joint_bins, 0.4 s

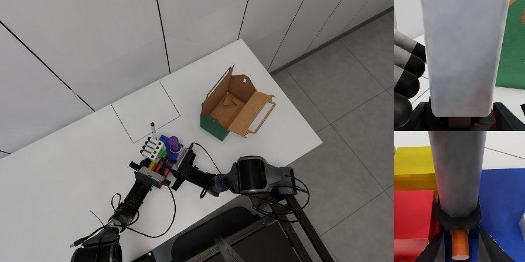R joints 63 121 -38 36 -50 -8, 287 21 48, 75 45 -49, 52 -86 0, 24. L joints -21 103 -27 39 -64 -11, 310 43 155, 53 -82 -20, -84 -54 1, 44. Camera 79 19 1038, 27 -16 -95, -51 -86 0

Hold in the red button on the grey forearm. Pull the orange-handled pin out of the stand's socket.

128 126 129 128 130 128 0 128 129 129 129 133 127 0
